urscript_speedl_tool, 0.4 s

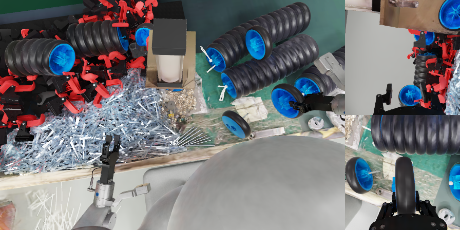R 408 726 247, -32 88 36, 84 9 54, 31. L -191 752 124, 15 -24 96, 18 96 21, 53. Camera 944, 0 96 27, 100 0 0

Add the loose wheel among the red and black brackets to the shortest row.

speedl(in_tool([-0.040, 0.074, 0.071, -0.24, -0.06, -0.08]), a=5) # right
rq_move(195) # right
speedl(in_tool([-0.029, -0.018, -0.008, 0.00, -0.07, 0.02]), a=5) # left
rq_move(62) # left
